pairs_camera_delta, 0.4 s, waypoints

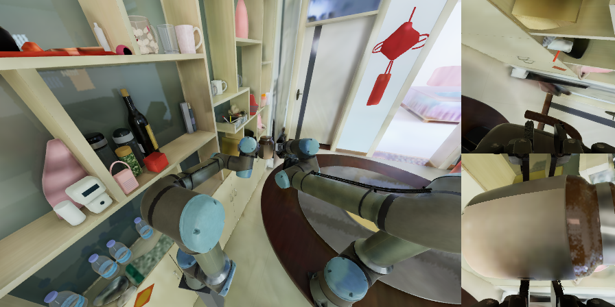R 294 -38 933, -19 -3 98, 1 -100 -3, 22. L 169 -36 942, 30 0 95, -6 -100 2, 22. Camera 915, -8 -83 -54

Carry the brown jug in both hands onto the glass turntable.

R: position x=+4 y=+4 z=-1 rotation rx=+0.1 ry=+0.0 rz=-0.4 grip=-1 | L: position x=+14 y=+6 z=+1 rotation rx=-0.2 ry=+0.6 rz=-0.1 grip=+1
